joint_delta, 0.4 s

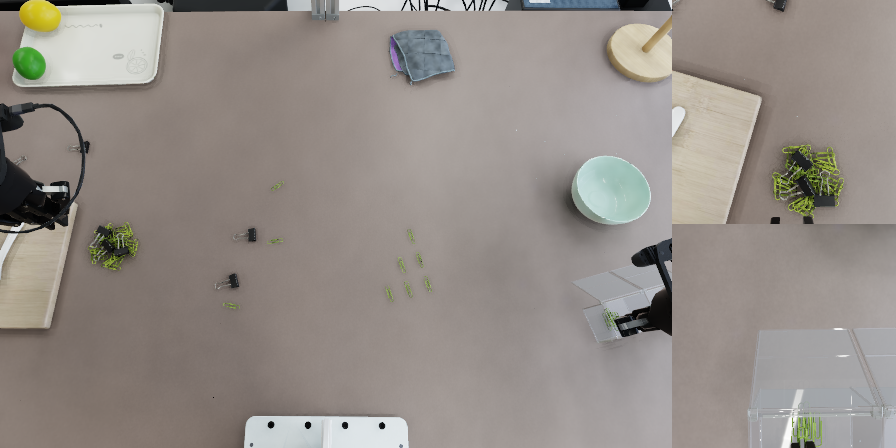R joints 29 -111 112 -50 110 55, 267 -504 45, 0 0 -100, 25 -97 0, 7. L joints -48 -94 -114 -97 -121 -68, 422 427 143, 0 0 -100, 25 -97 0, 18. Camera 181 -11 785, 34 -1 -94, -1 -100 1

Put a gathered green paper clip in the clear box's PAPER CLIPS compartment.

R512488533472507486511 L500500500500500500499
